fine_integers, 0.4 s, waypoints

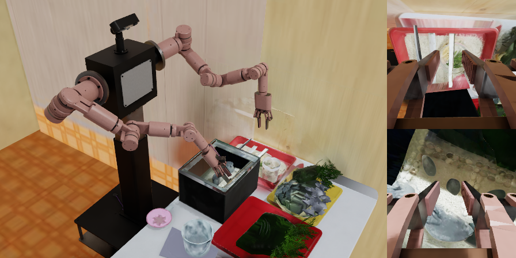R 543 40 105, 54 24 -81, 35 -94 -4, 35. L 551 393 211, 12 -1 -99, 99 -2 12, 34. Camera 1201 -1240 1365, -46 69 -56, 83 56 0
54289,3986,10490,-28151,-4945,-8966,3486,55067,39311,21112,21794,21326,1218,3447

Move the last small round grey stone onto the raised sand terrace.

52005,-1242,19925,-28837,-4983,-6004,3635,55074,39304,21108,21781,21333,1215,3448
